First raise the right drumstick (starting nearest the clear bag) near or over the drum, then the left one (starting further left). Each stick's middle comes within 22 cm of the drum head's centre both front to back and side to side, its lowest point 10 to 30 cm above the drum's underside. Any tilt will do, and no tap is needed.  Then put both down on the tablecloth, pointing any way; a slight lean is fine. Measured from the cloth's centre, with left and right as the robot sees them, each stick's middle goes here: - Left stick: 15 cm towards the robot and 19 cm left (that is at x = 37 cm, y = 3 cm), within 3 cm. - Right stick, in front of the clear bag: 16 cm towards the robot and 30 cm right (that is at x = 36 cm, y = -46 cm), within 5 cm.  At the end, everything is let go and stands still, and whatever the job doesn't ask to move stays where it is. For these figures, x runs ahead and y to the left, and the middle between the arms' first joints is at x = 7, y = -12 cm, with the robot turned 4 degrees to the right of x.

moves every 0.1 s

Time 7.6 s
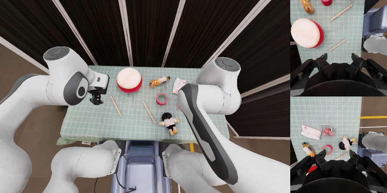C568 R565643298501600496493496400085e556556181 L440640307502600500493500400085e432556188

R491507499500505500492 L500508501500504500492
R483513498500509500492 L499516502500508500492
R469525496501514500487 L499529504500514500487
R461530496501520500493 L498535506500518500493
R455536495501522500487 L498542507501521500486
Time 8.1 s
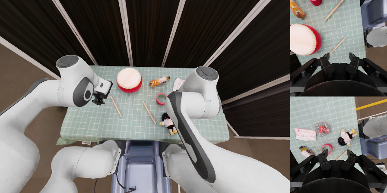C568 R551653296499600497467497406068e554556182 L440652309502600499469500405068e430554194

R453538496501523500492 L498545507501523501492
R454540496501524500487 L499547507501524501486
R455541495501524499492 L499546507500524500493
R455542496501524500487 L498546507500523500486
R456543496501524500492 L497546506501523500492
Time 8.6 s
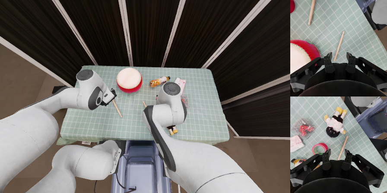C568 R528675292499600498428498430048e550552193 L439677311500600499431500428049e429549212

R464542497501522500495 L499540505501520500494
R471540498501520500500 L499534503500517500500
R484531500501514500500 L500523503500513501500
R492524501501509500500 L500518502501509500500
R498511502501505500500 L500508501501505500500
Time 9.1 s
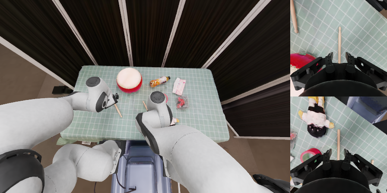C568 R517691291498600500412498452046e546549210 L439690312500600500415499447045e431548227

R499503500 L499503500
hold
hold
hold
hold
R499511499 L500511499
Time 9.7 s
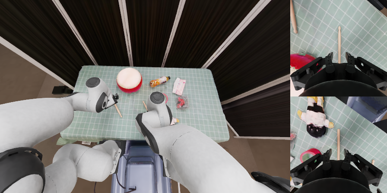C568 R517692291498600500412498453046e546549214 L439691312500600500414500448045e431548230

R499522498 L500522498
R500534498 L500534498
R500536500 L501536499
R500531501 L501530500
R499525502 L501525501
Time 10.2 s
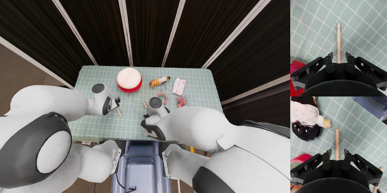C568 R517707289498600500412498453046e549551235 L439707310500600500414499448045e436551246

R500517503 L500517502
R499513503 L500513501
R499509502 L500509501
R499507501 L500508501
R500506501500500499484 L500507501499500500485
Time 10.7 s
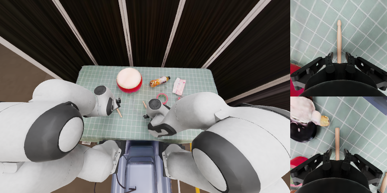C568 R517713290498600500412499453044e553554246 L439712311500600499414499449044e439554254

R500505502500500499484 L500505500499500500485
R499502502500500500460 L500502501500500500460
R500501501500500500466e493500498 L500501500500500500466
R501500501500499500474e493499497 L500501500500500500470
R500500499500499500482 L499501500500500500475
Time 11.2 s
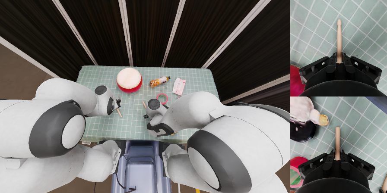C568 R516714290499600500412499453015e551555247 L439713311500600499414499449015e439555255

R502500501500500500485 L499501500500500500484
R503501502500501500485 L500501500500500500485
R498500500500500500485 L500501500500500500485
L500501500500500500485
hold
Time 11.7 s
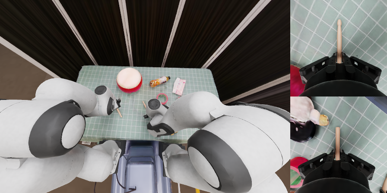C568 R516714290499600500412499453015e551555247 L439713311500600499414499449015e439555255

hold
hold
hold
hold
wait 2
R500491500
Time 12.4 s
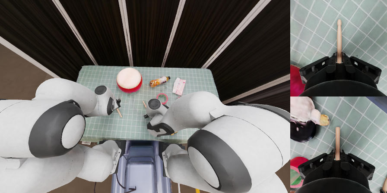C568 R517714290499600500412499453015e550554245 L439713311500600499414499449015e439555255

R500481500
R501465501500498500490
R500457501
R498450512499494501490e489491431
R496446522499491501490e496496445
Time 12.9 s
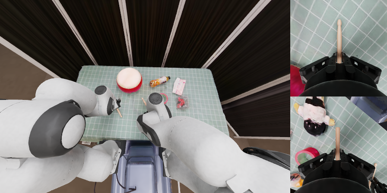C568 R516694294499600501415499447015e547549221 L439713311500600499414499449015e439555255

R496455534499492500490
R498466540499492500490
R498472545499492500490
R497472548499492500490
R496476550499492499490
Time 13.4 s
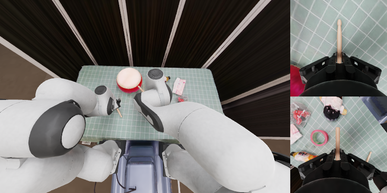C568 R514675317498600500424498434015e549549222 L439713311500600499414499449015e439555255

R495480551499492499490
R496484546500493500490
R497487541500494500490
R499492528500495499490 L500490500
R498494522499497499490 L499479500
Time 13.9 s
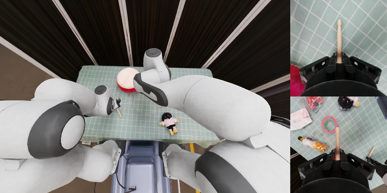C568 R511668337498600500433498426015e552551237 L439711311500600499414499449015e438554252

R501498511 L498459508
R502500504 L496449515
R502501500 L493447527
L491450533
L490454538500499500490
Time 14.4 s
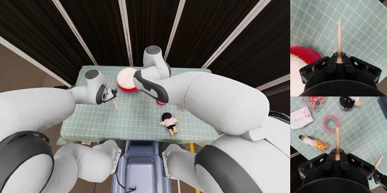C568 R512667339498600499433498426015e552552240 L436686324500600500414500448015e432549235

L489454539
L490459537
L491464534
L494476526
L495483518
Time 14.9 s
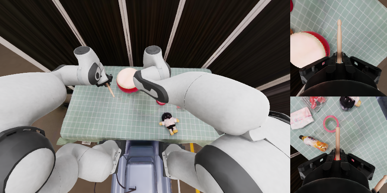C568 R512667339499600499433498426015e552552240 L432669342500600500415500448015e432549236

L498492507
L499496501
hold
hold
hold
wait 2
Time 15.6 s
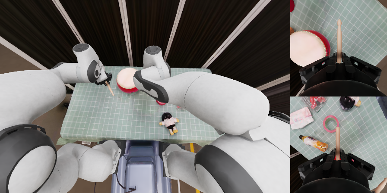C568 R512667339499600499433498426015e552552240 L431667343500600500415500448015e432549237

hold
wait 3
R508502495500499500490 L503503494
R517504489500497500490 L507506488
R531506480501496501490 L512510480
R539506475501496501490 L514512476
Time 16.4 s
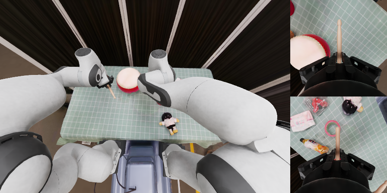C568 R518669335499600499436498423015e552550235 L434669338501600499415500448015e431549234

R546508470500495500490 L518516469
R546509469500494500490 L520518466
R547510469501494501490 L521520464
R547511469501494501490 L520520465
R547513469500495501490 L519521466
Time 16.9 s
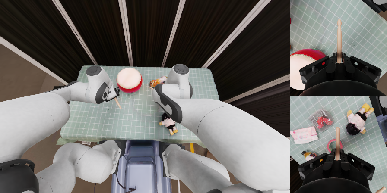C568 R546675318499600499445499417015e551548218 L445680318501600499414500448015e430548224

R546513471500495501490 L520522466
R547515471501494501490 L520523467
R546516470501494501490 L519524468
R544519470501494501490 L517524472
R544520472501494500490 L515524475501501501490
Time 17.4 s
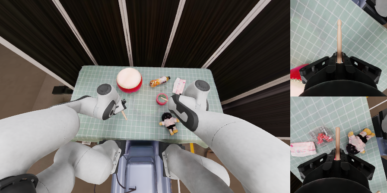C568 R571684302499600499454498411015e553548212 L455692301500600499414500449015e431548223

R543524474501494500490 L513525481
R540527476500494500490 L512525484
R532531482500495500490 L508524489
R525532486500496500490 L506522492
R514531492 L503519497
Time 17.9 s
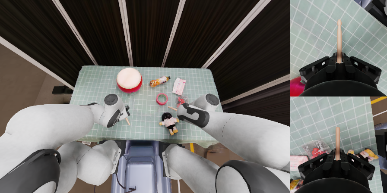C568 R588700291499600499462498408015e560548223 L459705293499600500414499449015e437549234

R509529496501498500490 L503517500
R503524500 L502513501
R501520500 L502511502
R501514501 L501508501
R502510501 L501507501
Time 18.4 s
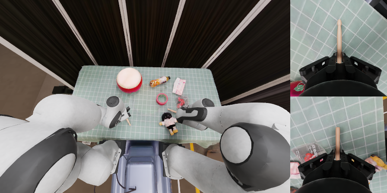C568 R589711291499600500463499407015e568551238 L459711293499600500414499449015e441551243

R502508501 L501506501
R502506501 L502505502
R501505501 L502504501
R501504500 L501504501
R501502500 L501503501
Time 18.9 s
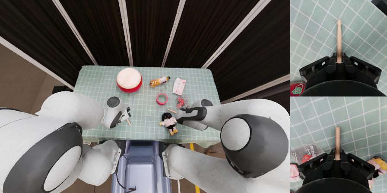C568 R589714291499600500463499407015e570553241 L460713293499600500414499449015e443552246

hold
hold
hold
hold
R500500500500500500521 L500500500500500500521
R500500500500500500521 L500500500500500500521
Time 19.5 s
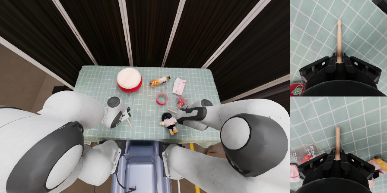C568 R589714291499600500463499407019e570553241 L460713293499600500414499449018e443552246

R500500500500500500521 L500500500500500500521
R500499500500500500513 L500500500500500500514
R500492500500500500505 L499492500500500500518
R500484500 L500484500500500500513
R499472499 L499471499500500500522
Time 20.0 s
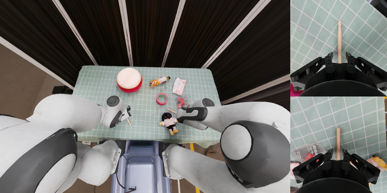C568 R589709291499600500463500407036e567551236 L460708294500600500414500449048e440550240

R499466498 L499465498500500500513
R499465498499500501525 L498465498499499500524
R499468499499500501525 L499468498499499500517
R499477499500500500540 L499476499500500500525
R500483499500500500537 L500482499500500500519
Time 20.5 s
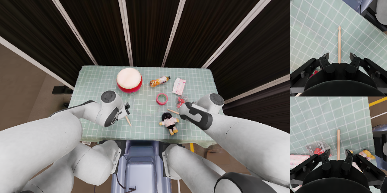C568 R589694292499600500463499407056e557548217 L460693294500600500414500449074e430548218

R500493498500500500529 L499493498499500500511
R500498499500500500521 L499498499
R500501500500500500512
hold
hold
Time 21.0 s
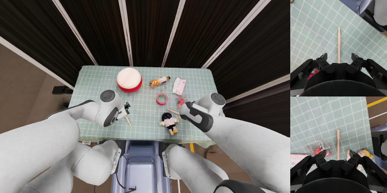C568 R589692291499600499463499407085e556548214 L460691294500600500414500449085e429548215

hold
hold
hold
hold
hold
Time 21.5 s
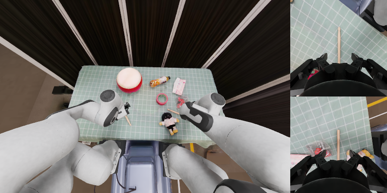C568 R589692291499600499463499407085e556548214 L460691294500600499414500449085e429548215

hold
hold
hold
hold
hold
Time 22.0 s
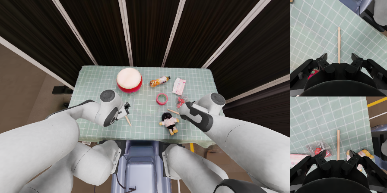C568 R589692291499600499463499407085e556548214 L460691294500600499414500449085e429548215

done
